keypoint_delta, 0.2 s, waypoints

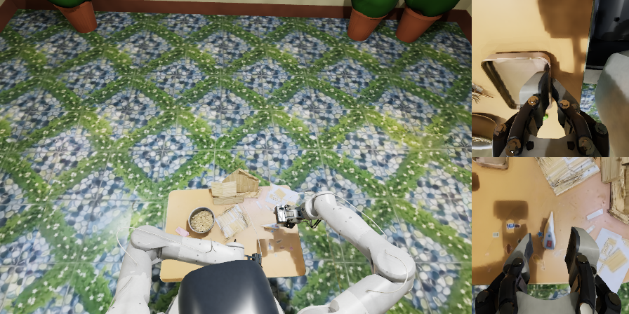R 207 1153 327, -68 73 -2, -7 -4 100, 44. L 10 1252 142, 0 100 0, -6 0 -100, 2. Camera 1275, 2 87 49, 100 -2 0

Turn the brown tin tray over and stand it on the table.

R500500500500500504500500495 L500505499501499504500499495
